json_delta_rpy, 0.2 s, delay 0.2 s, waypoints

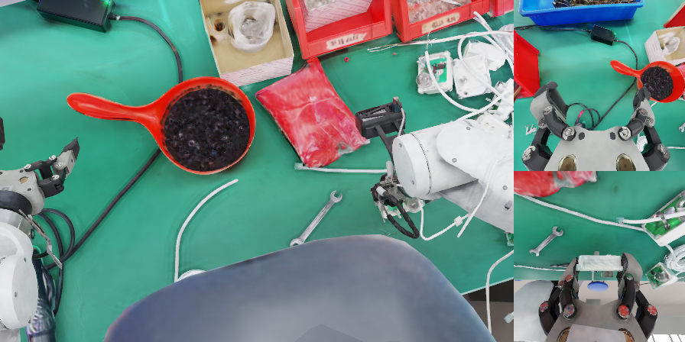R 257 -273 63, -1 0 -100, 0 -100 0, 71. L 449 227 219, 78 -16 -60, -19 -98 2, 120. Camera 176 -13 1042, 18 -5 -98, -29 -96 0

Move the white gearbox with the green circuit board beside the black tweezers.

{"right": {"position": {"x": 9.4, "y": 21.9, "z": -11.5}, "rotation": {"roll": 0.2, "pitch": 0.0, "yaw": -0.2}, "grip": 0.25}}
